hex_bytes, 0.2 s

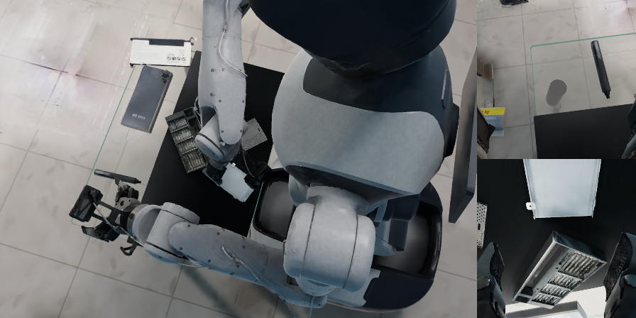R -37 1055 293, 1 100 -2, -62 -1 -78, 96. L -314 913 158, -77 56 31, 38 1 92, 121. Camera 1128, 0 96 28, 100 0 0

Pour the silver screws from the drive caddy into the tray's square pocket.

6AE7E97B07E793082B336800800800800800800000
